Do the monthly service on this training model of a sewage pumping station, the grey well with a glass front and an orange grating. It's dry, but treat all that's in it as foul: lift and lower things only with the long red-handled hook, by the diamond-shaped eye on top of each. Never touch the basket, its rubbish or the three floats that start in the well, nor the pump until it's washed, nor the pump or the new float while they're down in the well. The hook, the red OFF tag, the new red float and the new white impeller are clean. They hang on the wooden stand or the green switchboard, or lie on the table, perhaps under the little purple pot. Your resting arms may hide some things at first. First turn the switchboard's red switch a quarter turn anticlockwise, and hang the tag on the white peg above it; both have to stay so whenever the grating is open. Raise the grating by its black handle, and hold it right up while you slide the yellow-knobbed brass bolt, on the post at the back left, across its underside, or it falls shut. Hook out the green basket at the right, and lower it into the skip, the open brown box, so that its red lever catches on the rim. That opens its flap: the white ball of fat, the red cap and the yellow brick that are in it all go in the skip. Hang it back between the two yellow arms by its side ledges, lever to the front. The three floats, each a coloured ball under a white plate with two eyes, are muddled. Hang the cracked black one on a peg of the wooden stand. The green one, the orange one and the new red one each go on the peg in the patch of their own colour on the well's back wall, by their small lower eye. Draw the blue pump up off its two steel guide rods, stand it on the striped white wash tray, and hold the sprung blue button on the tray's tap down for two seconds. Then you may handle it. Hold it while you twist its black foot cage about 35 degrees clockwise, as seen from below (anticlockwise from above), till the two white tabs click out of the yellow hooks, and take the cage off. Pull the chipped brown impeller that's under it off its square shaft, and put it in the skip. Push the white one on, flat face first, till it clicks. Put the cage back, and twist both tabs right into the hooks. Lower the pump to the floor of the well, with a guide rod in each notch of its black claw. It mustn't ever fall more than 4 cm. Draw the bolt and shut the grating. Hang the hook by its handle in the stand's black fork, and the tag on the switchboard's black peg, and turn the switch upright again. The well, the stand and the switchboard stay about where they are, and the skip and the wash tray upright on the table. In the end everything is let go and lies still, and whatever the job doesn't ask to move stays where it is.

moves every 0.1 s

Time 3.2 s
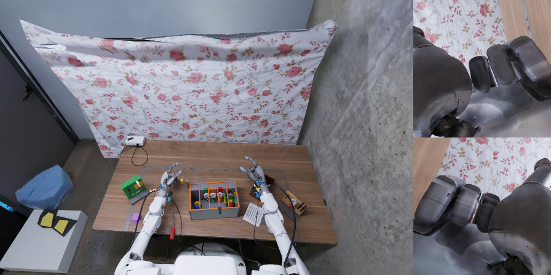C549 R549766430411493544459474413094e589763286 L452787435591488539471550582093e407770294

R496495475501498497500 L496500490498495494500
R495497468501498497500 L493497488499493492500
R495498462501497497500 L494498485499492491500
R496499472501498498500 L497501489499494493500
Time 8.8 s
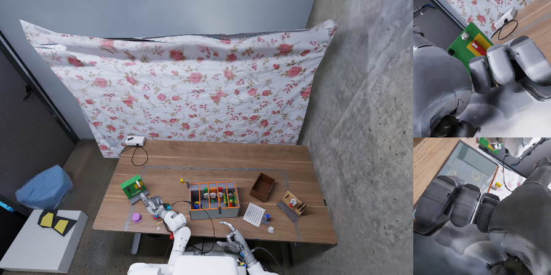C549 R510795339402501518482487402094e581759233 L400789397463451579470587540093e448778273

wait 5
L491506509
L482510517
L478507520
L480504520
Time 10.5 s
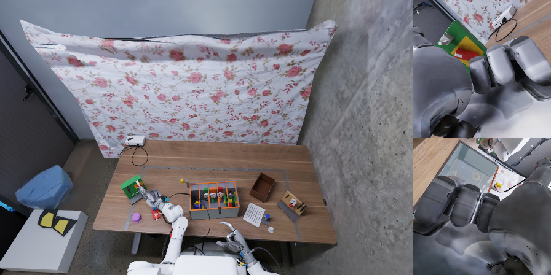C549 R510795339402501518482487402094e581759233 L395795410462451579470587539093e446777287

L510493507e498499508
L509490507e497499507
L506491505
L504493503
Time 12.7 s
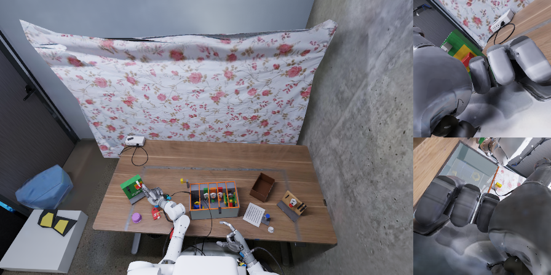C549 R510795339402501518482487402094e581759234 L397793412463451579470587540093e446777289

L500506500
L500505500
L500502500
L500500500
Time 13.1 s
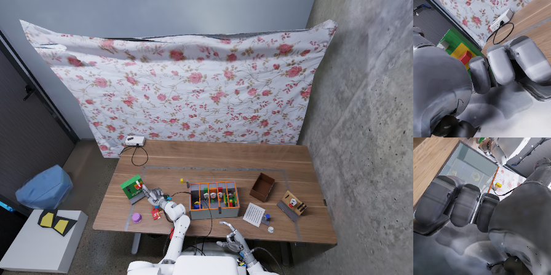C549 R510795339402501518482487402094e581759234 L398794412463451579470587540093e446777289

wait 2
L509500488
L519500477500500501500
L520503479
L524494482498506507500
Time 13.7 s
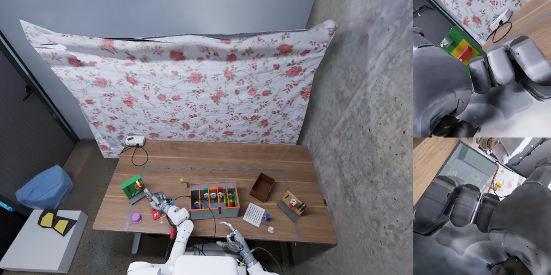C549 R510795339402501518482487402094e581759234 L403794406465450579468586540093e448777282

L529480481497510513500
L530481480496511516500
L526485482497511516500
L521488485497510517500
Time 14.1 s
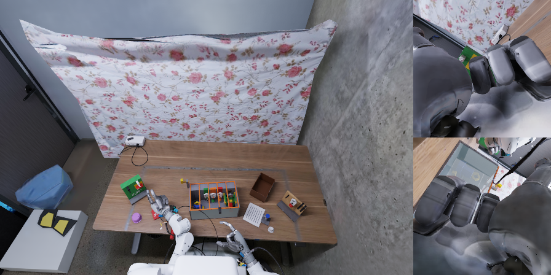C549 R510795339402501518482487402094e581759234 L413786399488447584455578543093e444778270

L519488487497510517500e492498472
L517491489498509517500e493498476
L512493488498508517500
L509494490498508519500
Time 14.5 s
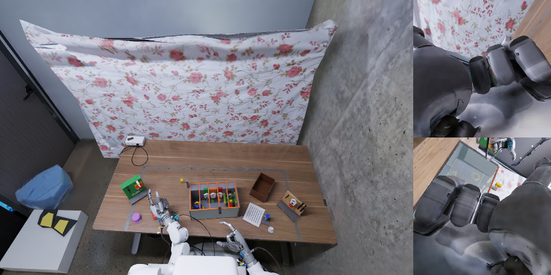C549 R510795339402501518482487402094e581759234 L420781395509448585445568548093e439778262

L508494492499508519500
L507495493499507519500
L506498493499507519500
L505499494499507519500
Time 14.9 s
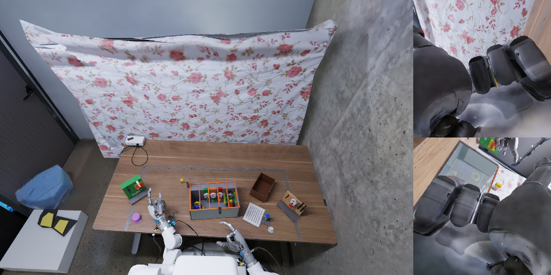C549 R510795339402501518482487402094e581759234 L424778393534454582433549555093e430777258

L504499494499507519500
L503499495499507519500
L502500495499506519500
L501500496500506519500
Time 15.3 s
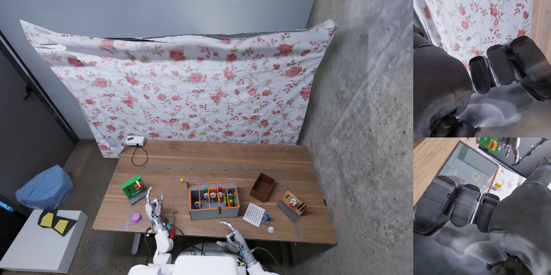C549 R510795339402501518482487402094e581759234 L426777391553465578428530562093e421775257

L501501496500506519500
L500502497500506520500
L499502497500506519500
L498502498500506519500
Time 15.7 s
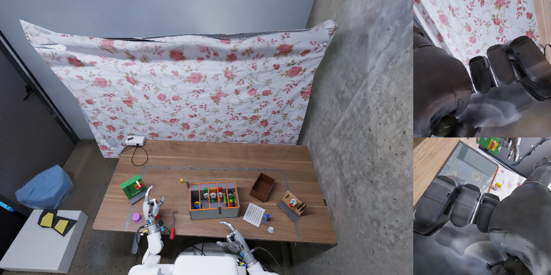C549 R510795339402501518482487402094e581759234 L426777390565478573428512568093e414773258

L498502498500506520500
L498503498500506520500
L497503498501506519500
L497504498501506519500
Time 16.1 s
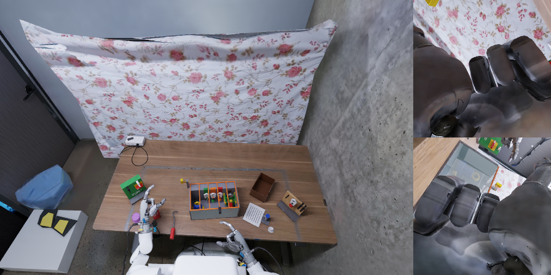C549 R510795339402501518482487402094e581759234 L427778389576499565435490575093e405769260

L496503499501506519500
L496503499501506519500
L496503500501506519500
L495504500502506520500
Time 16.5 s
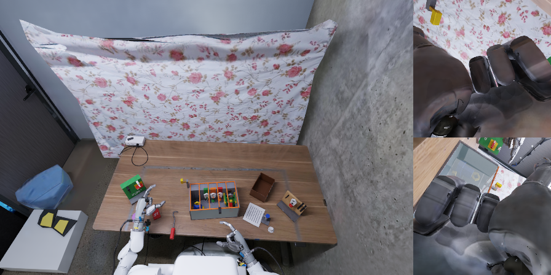C549 R510795339402501518482487402094e581759234 L426780388579518558447472580093e397765263

L495503500502506520500
L493503501502506519500
L494504500502506519500
L494505500502506519500
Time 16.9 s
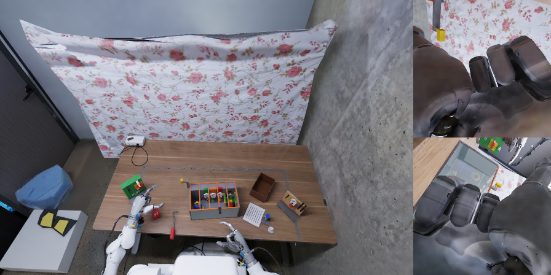C549 R510795339402501518482487402094e581759234 L425783388577538552465457583093e391761267

L494504500502506519500
L494504501502506519500
L494504501502506519500
L493505501503507518500
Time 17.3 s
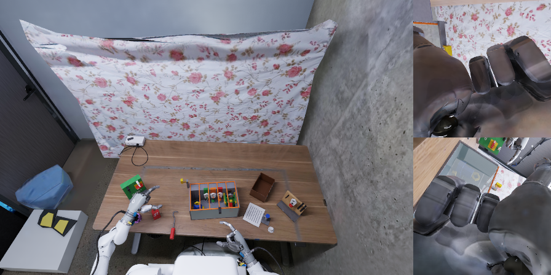C549 R510795339402501518482487402094e581759234 L424786387569556547486448584093e385755271

L493505500503507518500
L493506501502507518500
L494506501503507519500
L495506501503507519500
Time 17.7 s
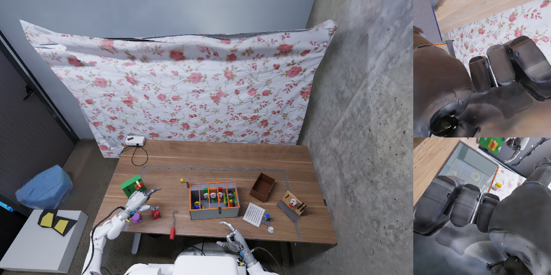C549 R510795339402501518482487402094e581759234 L421790387557571542508444582093e381750275

L495505501503507518500
L495506500503508518500
L495507500503508518500
L495508500502509518500
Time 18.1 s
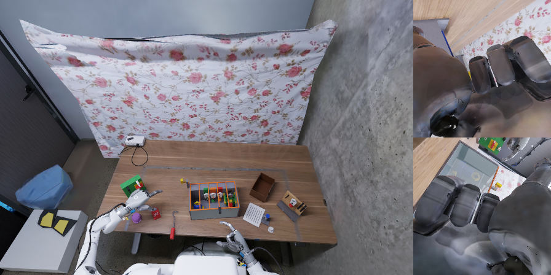C549 R510795339402501518482487402094e581759234 L419794387542582540532446578093e377745279

L496508499502509518500
L496509499502509518500
L497511498502510518500
L496512498501510517500
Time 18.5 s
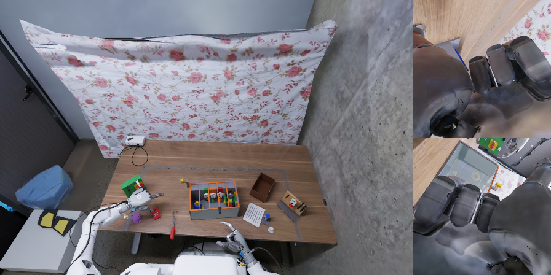C549 R510795339402501518482487402094e581759234 L416798386527588539551453572093e374739282

L497512498501510517500
L496514497501511517500
L497515497500511517500
L497515497500511517500
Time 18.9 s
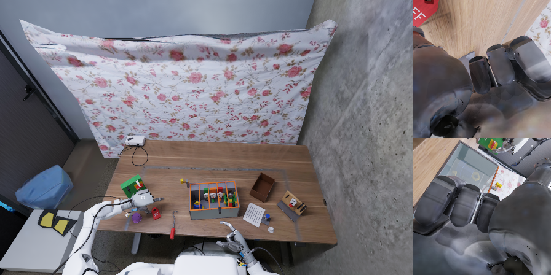C549 R510795339402501518482487402094e581759234 L414805385508593537573469561093e373734287

L497516496499512517500
L497516495498511515500
L498514496498510513500
L499512496499508510500
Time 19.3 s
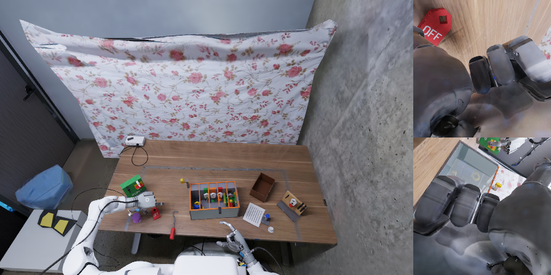C549 R510795339402501518482487402094e581759234 L411811384494593536585486551093e372731292

L500509497499506507500
L500508497498505506500
L499507497498505506500
L500506498499504505500
